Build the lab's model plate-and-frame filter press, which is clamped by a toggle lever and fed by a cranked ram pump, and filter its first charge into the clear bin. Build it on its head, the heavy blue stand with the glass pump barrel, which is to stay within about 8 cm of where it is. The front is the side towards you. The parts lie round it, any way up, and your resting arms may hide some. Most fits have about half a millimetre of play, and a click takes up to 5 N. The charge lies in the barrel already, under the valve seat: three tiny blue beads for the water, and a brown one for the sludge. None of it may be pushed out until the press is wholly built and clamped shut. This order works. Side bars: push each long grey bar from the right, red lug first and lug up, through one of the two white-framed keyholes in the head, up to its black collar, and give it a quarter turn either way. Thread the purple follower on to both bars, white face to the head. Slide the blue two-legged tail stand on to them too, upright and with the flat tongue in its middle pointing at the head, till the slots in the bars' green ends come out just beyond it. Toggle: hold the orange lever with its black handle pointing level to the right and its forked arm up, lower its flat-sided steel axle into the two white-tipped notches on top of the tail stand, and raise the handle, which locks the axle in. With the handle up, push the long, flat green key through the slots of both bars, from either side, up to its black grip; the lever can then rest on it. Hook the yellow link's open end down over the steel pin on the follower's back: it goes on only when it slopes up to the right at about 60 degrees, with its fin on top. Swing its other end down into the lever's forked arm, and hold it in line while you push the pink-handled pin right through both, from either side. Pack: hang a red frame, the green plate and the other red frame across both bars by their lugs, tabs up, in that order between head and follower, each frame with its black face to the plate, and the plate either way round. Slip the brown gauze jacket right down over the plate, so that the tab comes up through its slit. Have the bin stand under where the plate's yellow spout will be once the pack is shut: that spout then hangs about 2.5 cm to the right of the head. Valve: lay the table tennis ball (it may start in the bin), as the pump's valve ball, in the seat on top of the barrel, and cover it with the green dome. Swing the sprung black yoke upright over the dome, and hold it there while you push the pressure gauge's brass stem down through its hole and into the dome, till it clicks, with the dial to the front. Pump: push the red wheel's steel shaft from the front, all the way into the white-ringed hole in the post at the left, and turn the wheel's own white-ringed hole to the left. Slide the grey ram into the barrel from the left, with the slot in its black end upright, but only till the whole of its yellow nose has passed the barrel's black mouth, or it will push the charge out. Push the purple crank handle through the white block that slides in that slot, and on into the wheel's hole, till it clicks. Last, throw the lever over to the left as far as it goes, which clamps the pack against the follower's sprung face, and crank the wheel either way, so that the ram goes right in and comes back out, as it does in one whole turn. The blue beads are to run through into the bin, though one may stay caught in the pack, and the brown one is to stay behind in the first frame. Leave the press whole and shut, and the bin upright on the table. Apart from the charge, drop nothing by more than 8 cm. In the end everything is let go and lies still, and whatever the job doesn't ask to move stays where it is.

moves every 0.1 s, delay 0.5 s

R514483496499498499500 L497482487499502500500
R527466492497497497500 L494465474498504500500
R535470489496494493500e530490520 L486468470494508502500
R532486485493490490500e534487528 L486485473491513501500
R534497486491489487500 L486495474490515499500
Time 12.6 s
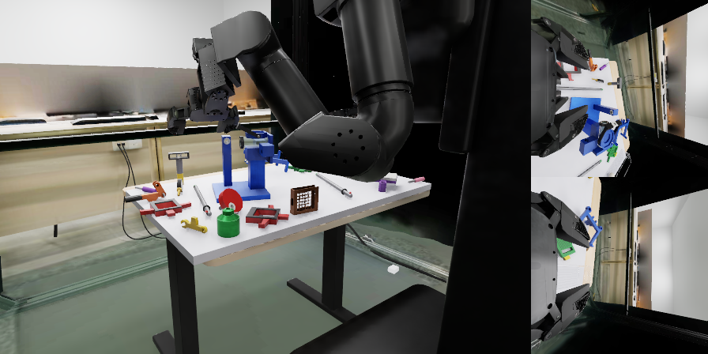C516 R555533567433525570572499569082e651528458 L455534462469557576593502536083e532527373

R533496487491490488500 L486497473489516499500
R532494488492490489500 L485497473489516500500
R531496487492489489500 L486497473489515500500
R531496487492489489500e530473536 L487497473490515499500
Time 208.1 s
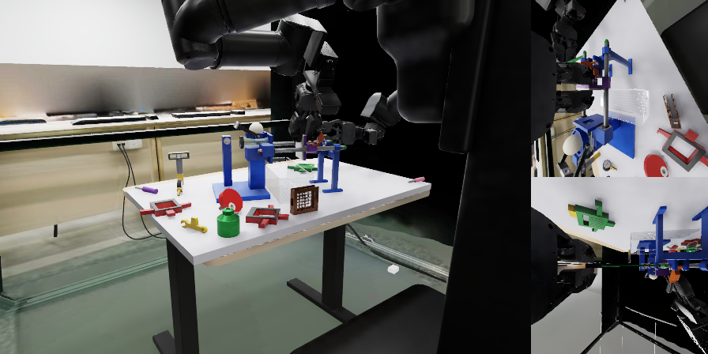C516 R535548562402501479500400499012e634489534 L524544498489587548403500477013e465482415

R499499500
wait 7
R500499498
R501500496
R501500496
R501501496
R501500496
R501500496
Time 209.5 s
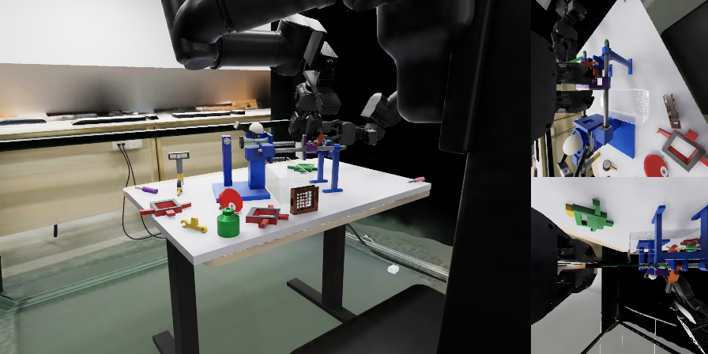C516 R535548562402500479500400499012e634489534 L524544498489587548403500477013e465482415

R501500496
R501500496
R501501497
R501502498
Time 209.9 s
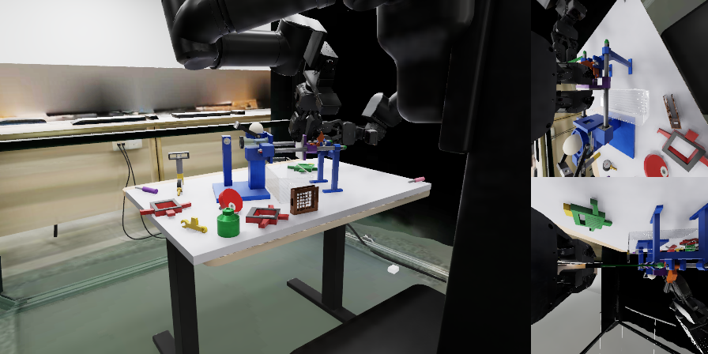C516 R535547560402500479500400499012e636488534 L524544498489587548403500477013e465482415

R500502498
R499501498
R501500498
R502500499
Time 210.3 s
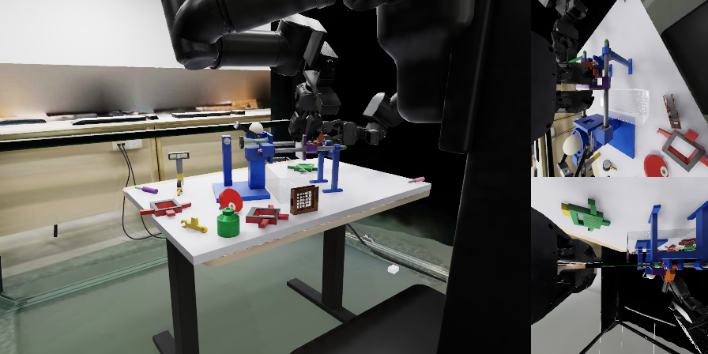C516 R535547559402500479500400499012e638488534 L524544498489587548403500477013e465482415

R501501499
R500502499
R501502497
R502501495
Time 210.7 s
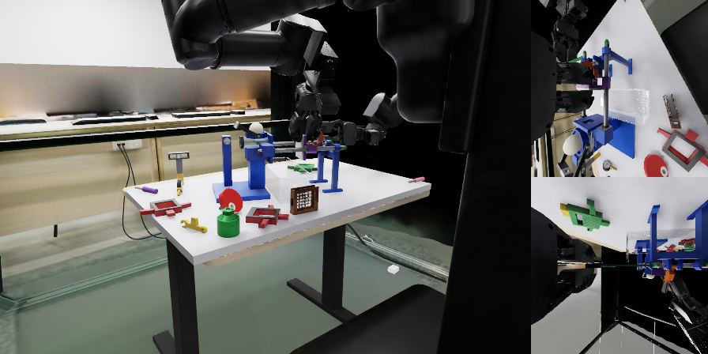C516 R535547559402500479500400499012e638488534 L524544498489587548403500477013e465482415

R501500496
R501501497
R500501498
R500501498
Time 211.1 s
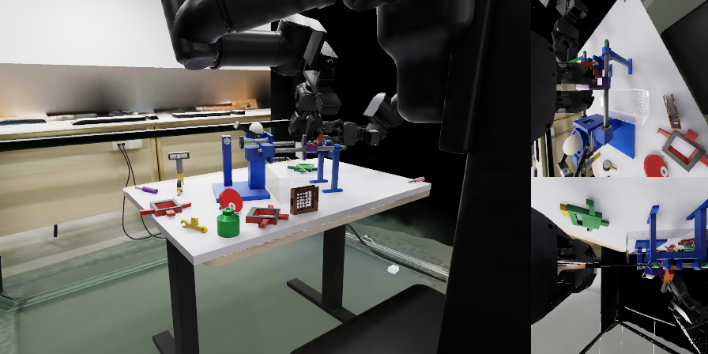C516 R535547558402500479500400499012e639488534 L524544498489587548403500477013e465482415

R500501498
R500501498
R501501498
R501501498
